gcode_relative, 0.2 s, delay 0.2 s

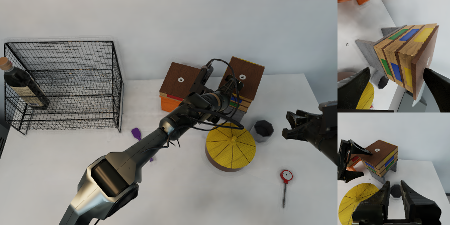R 313 -337 248, 84 10 -53, 12 -99 0, 21. L 430 -197 168, 51 -59 -62, 41 -47 78, 100. Camera 25 15 792, 50 -3 -87, -5 -100 0

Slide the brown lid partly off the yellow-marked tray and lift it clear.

T2 G91 G1 X-2.5 Y0.7 Z9.2 A-0.4 B-0.3 C0.0 S99.8
